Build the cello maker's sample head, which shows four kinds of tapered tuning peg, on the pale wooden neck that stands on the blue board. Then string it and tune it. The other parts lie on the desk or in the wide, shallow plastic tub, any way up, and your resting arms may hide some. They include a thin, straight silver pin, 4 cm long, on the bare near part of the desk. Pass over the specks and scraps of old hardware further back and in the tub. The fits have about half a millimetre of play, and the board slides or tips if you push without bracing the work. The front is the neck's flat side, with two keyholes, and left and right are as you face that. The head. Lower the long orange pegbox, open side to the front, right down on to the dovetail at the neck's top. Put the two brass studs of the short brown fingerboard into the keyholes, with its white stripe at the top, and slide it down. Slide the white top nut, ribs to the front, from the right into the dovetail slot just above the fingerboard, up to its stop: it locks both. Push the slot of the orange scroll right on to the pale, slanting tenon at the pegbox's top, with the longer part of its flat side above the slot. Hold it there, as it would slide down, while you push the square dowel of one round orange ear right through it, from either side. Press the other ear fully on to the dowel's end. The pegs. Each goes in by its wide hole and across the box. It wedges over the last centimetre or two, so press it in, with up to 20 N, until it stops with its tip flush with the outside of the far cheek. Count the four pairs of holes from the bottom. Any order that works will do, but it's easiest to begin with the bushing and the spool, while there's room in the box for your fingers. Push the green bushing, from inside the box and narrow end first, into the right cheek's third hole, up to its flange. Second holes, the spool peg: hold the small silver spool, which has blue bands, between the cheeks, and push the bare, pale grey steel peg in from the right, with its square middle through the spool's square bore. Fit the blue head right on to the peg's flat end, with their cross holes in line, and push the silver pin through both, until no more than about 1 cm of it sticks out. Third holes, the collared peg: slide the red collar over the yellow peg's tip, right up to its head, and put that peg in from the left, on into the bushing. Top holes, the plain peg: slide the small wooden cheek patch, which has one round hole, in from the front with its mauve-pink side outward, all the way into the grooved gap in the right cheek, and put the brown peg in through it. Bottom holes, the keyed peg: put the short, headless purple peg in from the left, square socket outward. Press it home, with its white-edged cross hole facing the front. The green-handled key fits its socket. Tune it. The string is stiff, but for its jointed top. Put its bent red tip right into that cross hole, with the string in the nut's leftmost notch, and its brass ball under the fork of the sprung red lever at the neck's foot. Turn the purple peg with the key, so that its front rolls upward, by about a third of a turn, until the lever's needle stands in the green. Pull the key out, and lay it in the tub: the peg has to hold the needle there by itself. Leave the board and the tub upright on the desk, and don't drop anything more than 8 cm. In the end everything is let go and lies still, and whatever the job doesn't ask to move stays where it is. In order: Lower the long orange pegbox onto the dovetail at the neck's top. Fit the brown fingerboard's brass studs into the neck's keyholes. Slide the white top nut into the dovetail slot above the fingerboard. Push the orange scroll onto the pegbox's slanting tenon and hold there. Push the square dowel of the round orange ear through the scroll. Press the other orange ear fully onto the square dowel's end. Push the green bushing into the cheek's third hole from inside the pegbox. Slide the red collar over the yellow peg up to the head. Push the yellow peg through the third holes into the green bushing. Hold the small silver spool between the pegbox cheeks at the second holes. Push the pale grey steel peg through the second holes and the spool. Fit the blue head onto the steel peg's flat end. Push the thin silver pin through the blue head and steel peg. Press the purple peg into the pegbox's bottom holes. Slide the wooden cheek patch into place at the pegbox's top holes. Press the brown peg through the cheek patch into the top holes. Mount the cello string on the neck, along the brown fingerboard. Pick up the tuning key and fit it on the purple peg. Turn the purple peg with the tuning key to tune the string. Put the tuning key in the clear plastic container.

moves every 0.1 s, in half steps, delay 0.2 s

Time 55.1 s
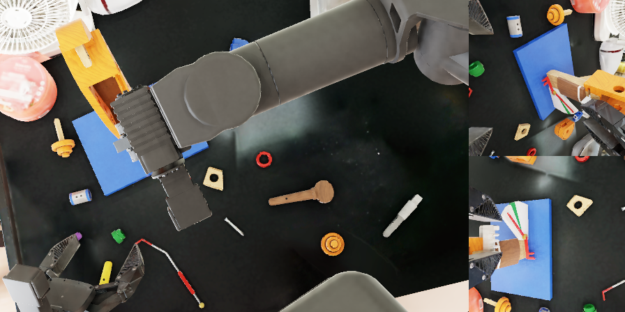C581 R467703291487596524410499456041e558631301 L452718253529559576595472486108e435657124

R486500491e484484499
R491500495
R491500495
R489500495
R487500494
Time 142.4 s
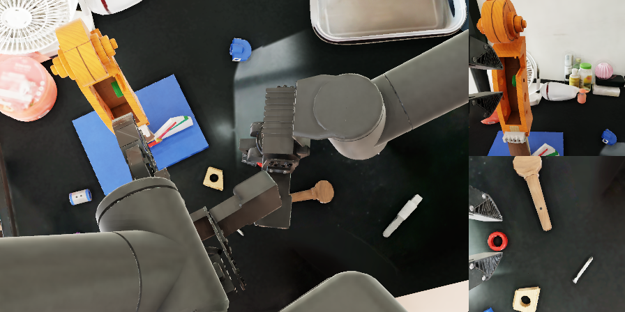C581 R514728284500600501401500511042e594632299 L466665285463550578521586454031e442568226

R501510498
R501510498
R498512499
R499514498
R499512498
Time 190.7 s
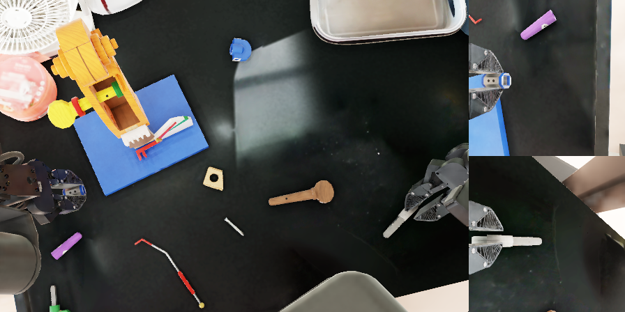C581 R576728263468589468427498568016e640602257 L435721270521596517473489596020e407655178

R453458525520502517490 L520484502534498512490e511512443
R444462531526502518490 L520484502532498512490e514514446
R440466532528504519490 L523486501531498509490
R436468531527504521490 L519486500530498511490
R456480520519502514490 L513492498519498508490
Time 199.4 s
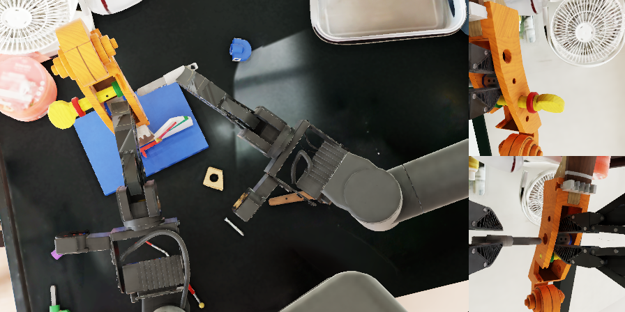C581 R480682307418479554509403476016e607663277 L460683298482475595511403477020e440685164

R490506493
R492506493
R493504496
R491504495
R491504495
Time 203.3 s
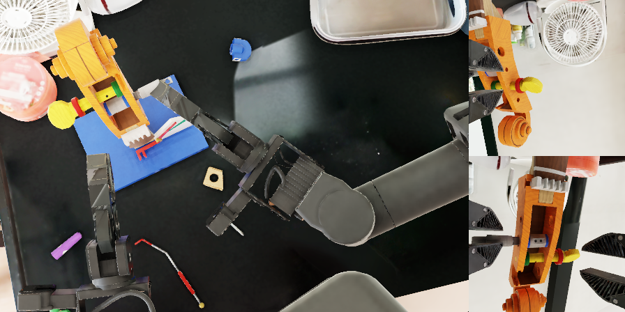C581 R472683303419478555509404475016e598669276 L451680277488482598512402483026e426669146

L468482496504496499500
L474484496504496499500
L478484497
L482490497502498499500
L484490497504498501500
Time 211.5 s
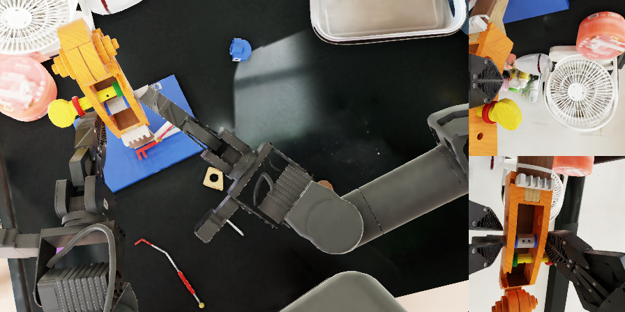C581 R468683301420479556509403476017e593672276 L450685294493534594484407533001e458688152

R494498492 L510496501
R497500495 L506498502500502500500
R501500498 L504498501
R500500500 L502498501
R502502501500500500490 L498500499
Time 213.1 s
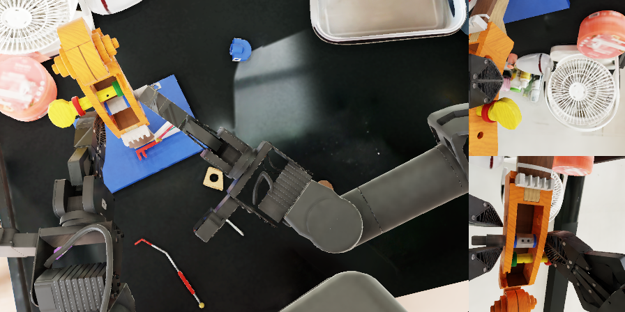C581 R468683301420478555509403476027e594672275 L450685294494534594484407533001e457687152

R519506487
R537512474
R546520474494500498500
R543522484488500498500
R540522500480500498528
R536524511474500496528
R535522523468502496522
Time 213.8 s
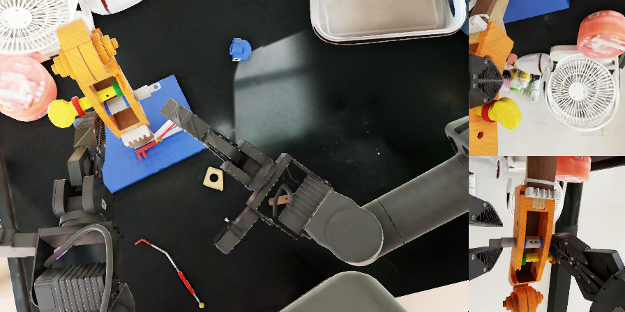C581 R477687297419484557509402484033e601670273 L450685294494534594484407533001e457687152

R530524530464502495508
R530522532463502497500
R531520535465502498500
R531520535464502495500
R531520537464502495500
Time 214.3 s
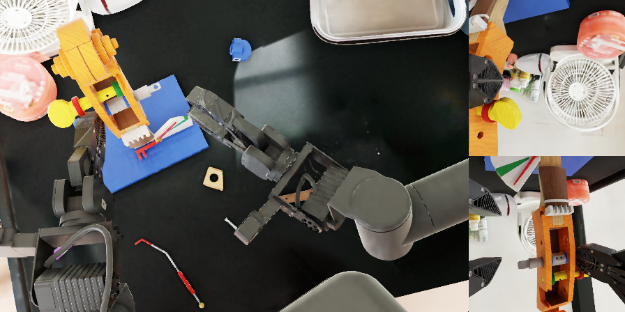C581 R484695304420506560505401516054e612662274 L450685294494534594484407533001e457687152

R529516536465502498500
R529518536465502498500
R529518536466502496500
R531520537466502496500
R530518538466502496500e526464497
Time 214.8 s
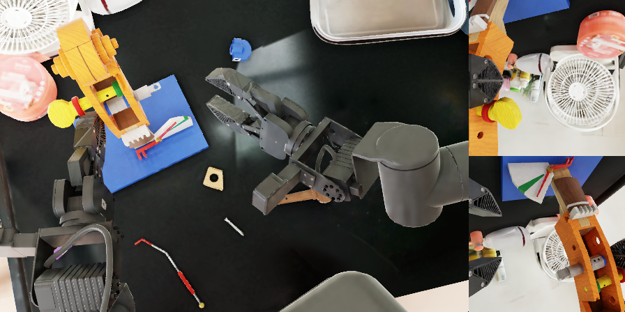C581 R491701311421528555501411546054e620653275 L450685294494534594484407533001e457687152

R531520543466502496500
R533522542464504495500
R535524544464504493500
R530520545468502496500
R530520545468502496500
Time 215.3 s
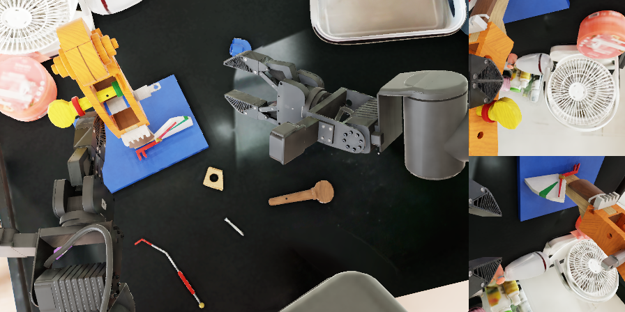C581 R499709319424550540498436577054e625644275 L450685294494534594484407533001e457687152

R533522543466504496500
R532520545466504496500
R532522545466504496500
R530522545466504496500
R516510530480502498500
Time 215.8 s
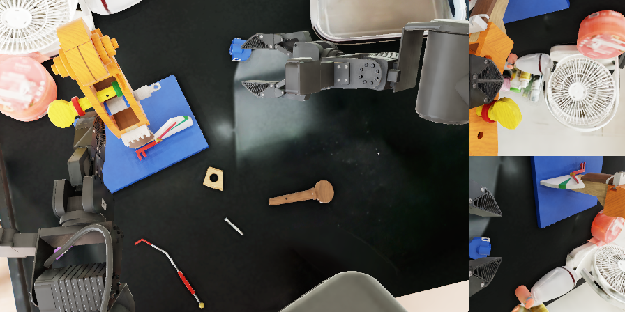C581 R505715326426563524497462592054e625640277 L450685294494534594484407533001e457687152

R512506529484502497500
R514512521478502497500
R518514531480504498500
R511508520488502498500
R507506517490502499500
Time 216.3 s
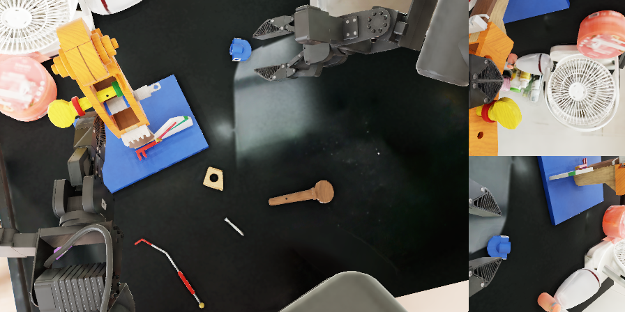C581 R510719332428569510497484599054e623642279 L450685294494534594484407533001e457687152

R506506514488500498500
R510506516490502499500
R506504514492502500500
R507506512492502500500e491514501
R507506512490502499500
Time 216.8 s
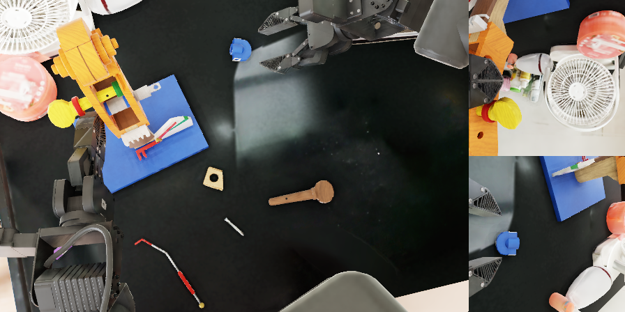C581 R513722335429571502498495600054e620644280 L450685294494534594484407533001e457687152

R509508511490502499500
R506506508
R500500506
hold
hold
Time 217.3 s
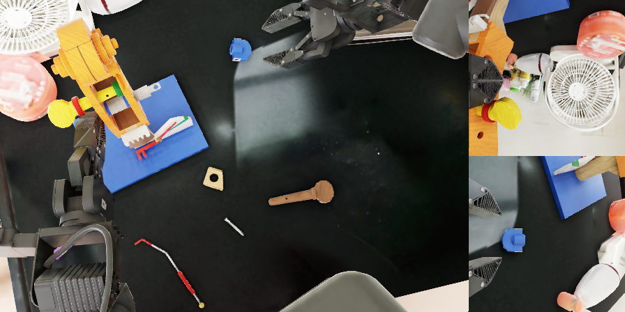C581 R514723336430571498498501600054e618646281 L450685294494534594484407533001e457687152

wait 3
R479510500506502500500
R461520498510504501500
R464516487506502502500
R472518487502502501500
R475518494504502501500
R477516493
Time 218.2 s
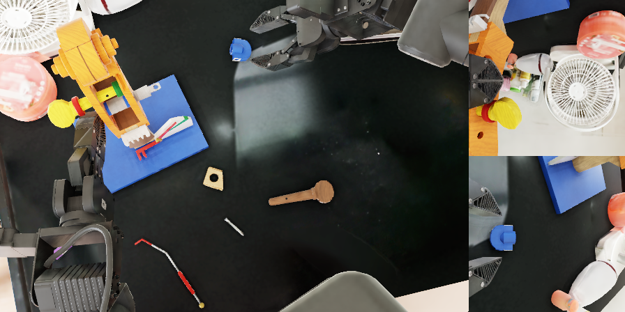C581 R508725337429570504502496600054e616649281 L450685294494534594484407533001e457687152

R487516496
R490514499
R488514498
R494508500
R494506500
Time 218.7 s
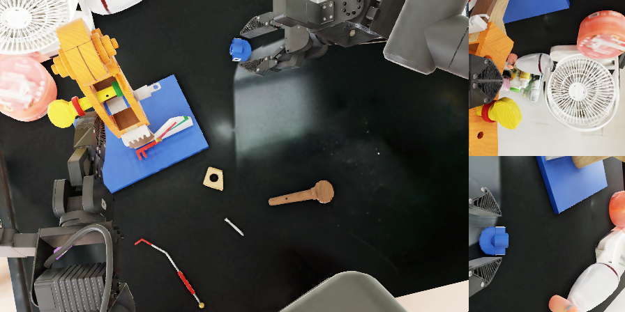C581 R504729336429570505502495600054e613652281 L450685294494534594484407533001e457687152

R493508502
R489510501
R489510501
R494506500
R498502499500500500460
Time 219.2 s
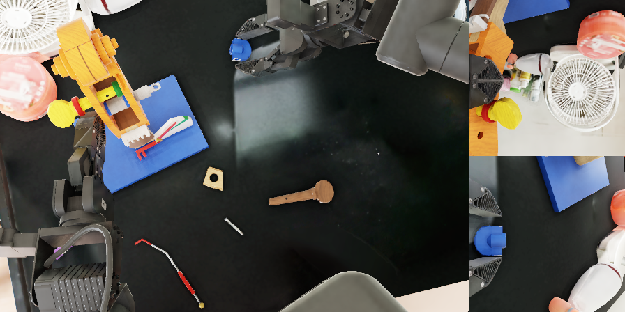C581 R502731337429570505502495600054e611654282 L450685294494534594484407533001e457687152

R500500500500500500460
R500500500500500500460
R500502500501500498461
R500502500502500499461
R500500500502500501461
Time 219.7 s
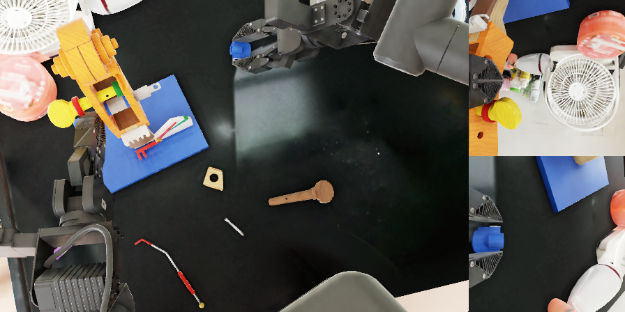C581 R501731337429570505502495600039e610654282 L450685294494534594484407533001e457687152

hold
hold
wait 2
R501480498
R499458498504500499490
R492446498512498502490
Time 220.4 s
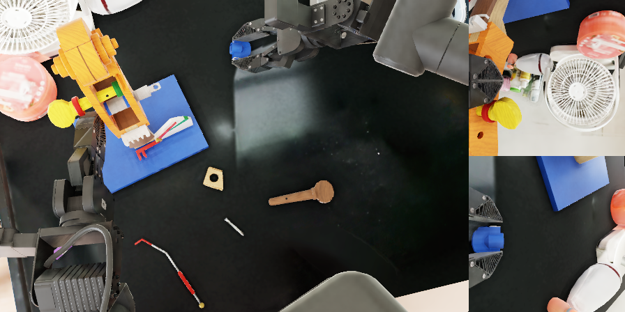C581 R502731336429570505502495600039e611653282 L450685294494534594484407533001e457687152

R489446495518498503490
R489456488526498504490
R487462481530498503490
R485468474532496504490
R483470472534496504490
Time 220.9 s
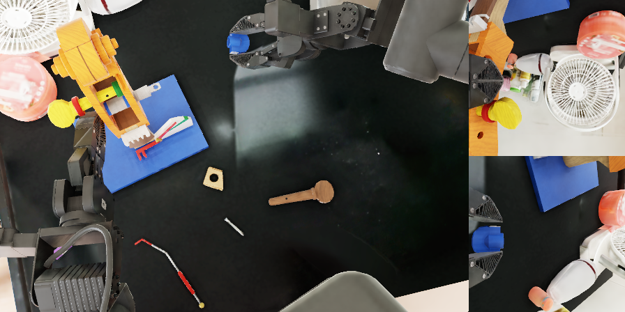C581 R499719335428567518502476597039e616649281 L450685294494534594484407533001e457687152

R484474470536498505490
R482472469536496505490
R484474470534496504490
R483472472536498505490e507514483
R484474470536498505490e505518483
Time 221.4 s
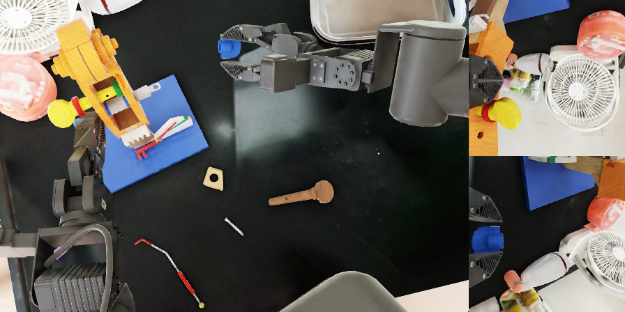C581 R496711330425556536502448585039e620648278 L450685294494534594484407533001e457687152

R483474468534496504490
R482474469534496504490
R480472471534498504490
R480474469534498504490
R480472469536496505490
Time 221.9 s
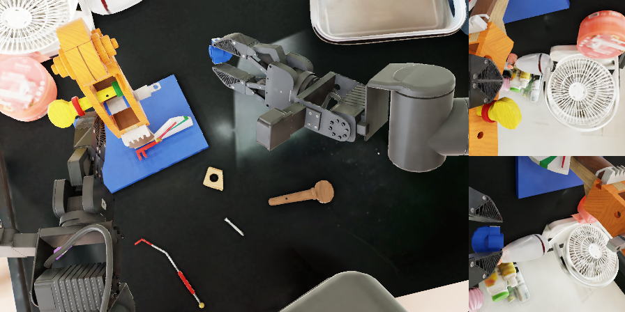C581 R493704325423538551503422562039e621651275 L450685294494534594484407533001e457687152

R482474471534496504490
R482476471534498504490
R482474471536498507490e486534485
R482476471534498504490
R486480477534500504490
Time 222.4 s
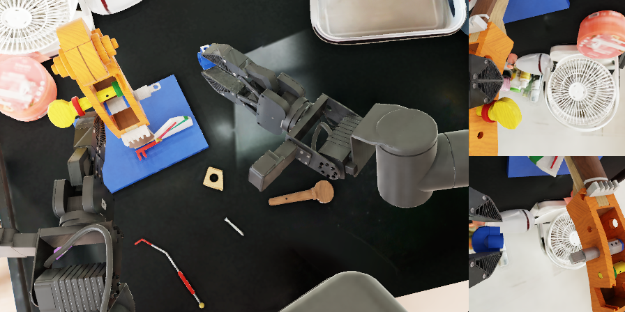C581 R488695319421516559505406532039e618657273 L450685294494534594484407533001e457687152

R483476474534498504490
R482478476535498502490
R482472478536498505490
R480474477534498504490
R477478478530498503490
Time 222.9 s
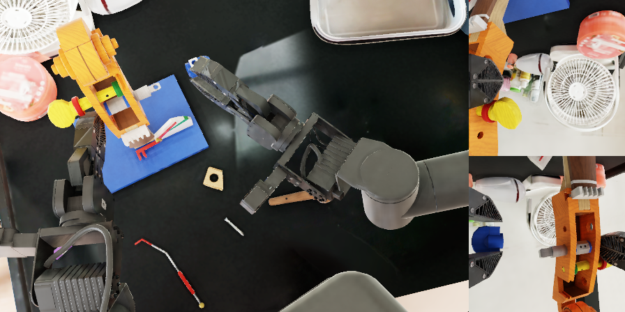C581 R484687312420491559509400497039e613664271 L450685294494534594484407533001e457687152

R480486483520498502490
R486492491512500502490
R489494495508500502490
R487492494506500502490
R487492494508500502490
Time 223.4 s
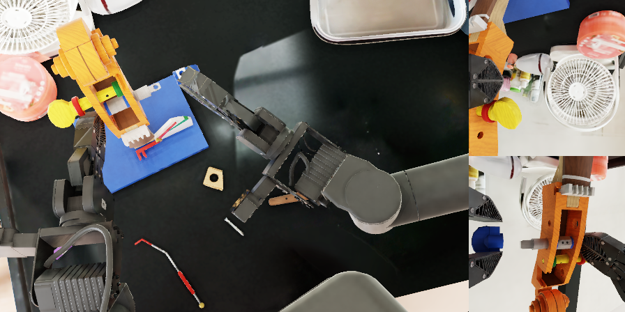C581 R481684308419480556511402481039e609668270 L450685294494534594484407533001e457687152

R488492492508500502490
R493496496
R496498499
hold
R498498501
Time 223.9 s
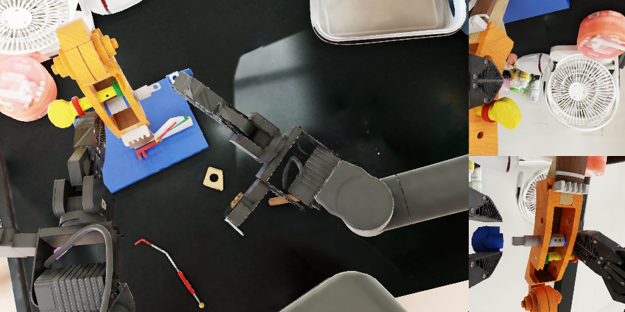C581 R479683307419477555512403477039e607670270 L450685294494534594484407533001e457687152

R498496501
R498496501
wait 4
R492500498
R487500494500502500490
R487500494
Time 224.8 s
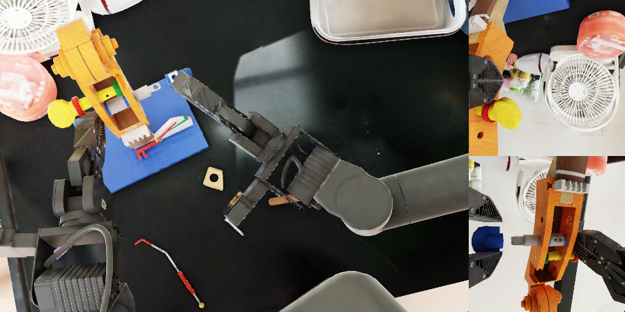C581 R478683307419477555512404477039e606670270 L450685294494534594484407533001e457687152

R491500495
R493500496
R491500495
R491500495
R491500495
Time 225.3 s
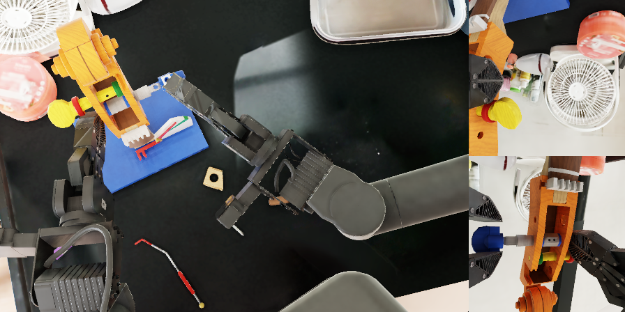C581 R476683306420477555512404476039e604672270 L450685294494534594484407533001e457687152

R491500495
R493500496
hold
hold
hold
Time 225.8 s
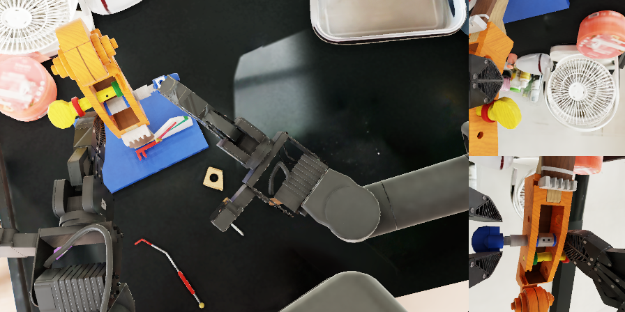C581 R474683305420477555512404476039e602673269 L450685294494534594484407533001e457687152

L502500501500498500500
hold
R493500496 L504500501
R488500492 L504500499
R492498493 L504500501
R493498496499498502490 L506498502
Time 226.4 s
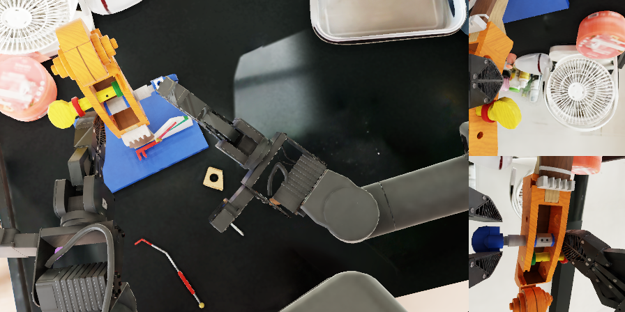C581 R472683304420477555512404477039e602673269 L450685294493534594484407533001e457688152

R493498496 L506498500
R493498496 L506498500e490498499
R494498494 L506498502e490498499
R495500494 L508498502
R499500498 L506498502
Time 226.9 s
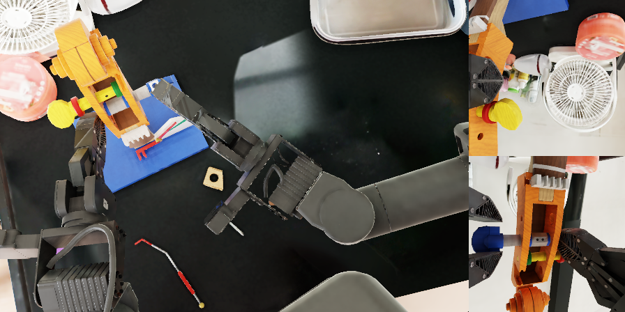C581 R472682304420476555512404476039e600674269 L449685294492535594484407533001e457687152

R502502501500500500490 L501498502
hold
R502500501 L500498500
hold
hold
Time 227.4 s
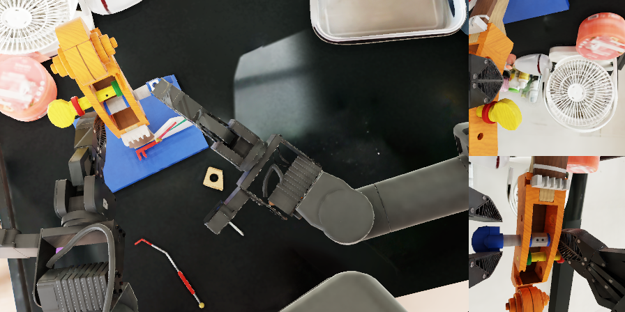C581 R472683304420476555512404476039e600674269 L450685294493534594484407533001e456687152

hold
hold
R500500500500500500514
R500500500500500500512
R500500500500500500511
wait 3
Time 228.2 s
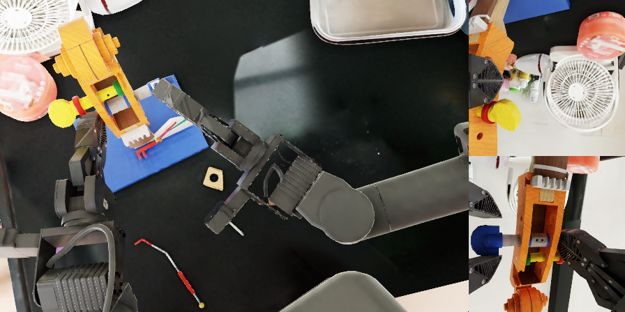C581 R472683304420476555512404476050e601674269 L450685294493534594484407533001e456687152

hold
R519506487 L495494482
R537512474 L494488465499500502500
R542520467500498494500 L494486452
R537522469500496487500 L497486449
R529520473501492482471 L497494468
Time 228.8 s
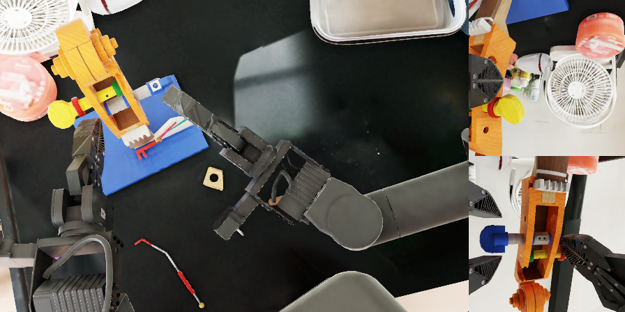C581 R477684300419477554511404476050e605672268 L450683288494534594485407533001e456685147

R523520473501488477471 L497502489
R515520473501486471478 L497504497
R510518476502484467492 L494502498
R507516477504482466500 L494502498
R508514480504482466500 L494502498
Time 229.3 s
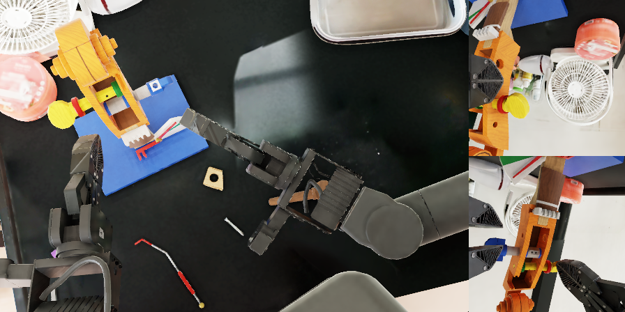C581 R482691293411497545491403476023e614663271 L450681284494534594485407533001e455683142

R508514480504484468500
R508514480504484468500
R509514478504482466500
R508512480504482466500
R508510481504484468500
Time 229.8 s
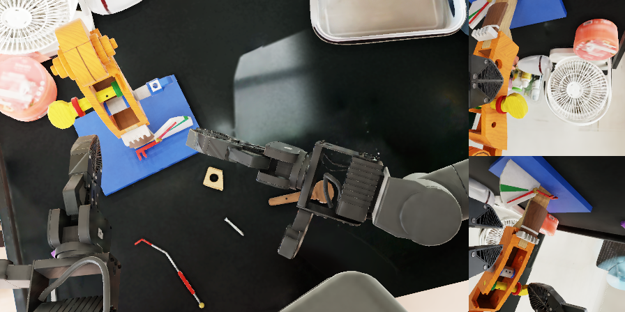C581 R484696287408522533468410472022e620651275 L449682284493534594485407533001e455683142

R505510483504484468500
R505510483504484468500
R505508483506484468500
R505510483506482468500
R503510482503482470500
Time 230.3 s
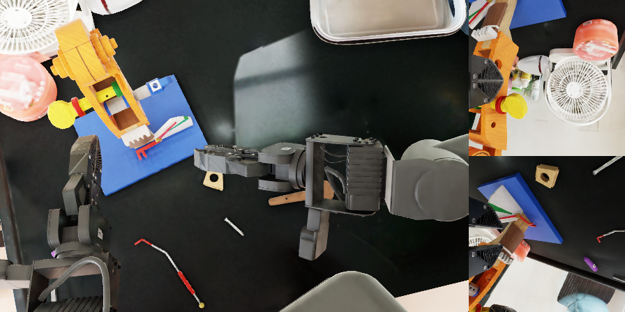C581 R487702280417553519444426463022e621642280 L449682284493534594485407533001e456683142

R501508484503484470500
R501508482504482468500 Le510504503
R502510480504482468500e459514525 Le511504504
R500510485506484468500e452518527
R500514481503484470500
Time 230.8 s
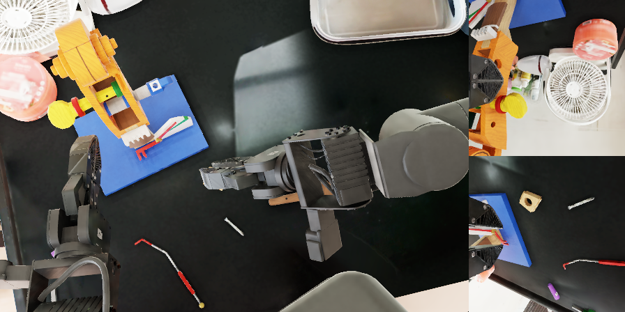C581 R489707274434575508431444453022e616641285 L449681284493534594485407533001e456683142

R500514481503482470500
R501514484504482468500
R501514482504482468500
R501516482504482468500
R501516482504482468500
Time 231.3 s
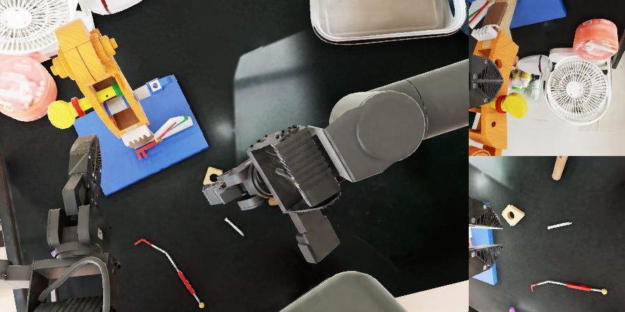C581 R492712268462592501426470440022e599644293 L449681284493534594485407533001e457683142

R501516482503484470500
R500514485501488475500
R502512488502490480500
R499506496502494488500
R499504496501494490500
